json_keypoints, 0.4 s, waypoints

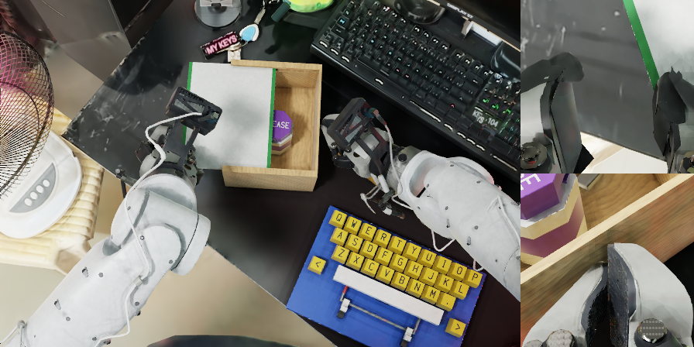R 546 -40 74, 44 80 -41, 87 -49 0, 0. L 456 185 135, 66 16 -74, -19 -91 -37, 31. Camera 186 4 1079, 25 4 -97, 17 -98 0
{"right": {"points": [492.9, -136.1, 122.4, 537.5, -35.5, 73.5, 555.0, -45.2, 73.5]}, "left": {"points": [377.3, 165.3, 223.9, 451.1, 162.0, 126.0, 460.7, 208.1, 144.8]}}

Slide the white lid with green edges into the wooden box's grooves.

{"right": {"points": [493.2, -136.2, 122.6, 537.8, -35.5, 73.7, 555.3, -45.3, 73.7]}, "left": {"points": [416.7, 184.7, 236.6, 480.1, 161.3, 133.4, 485.8, 217.4, 139.8]}}
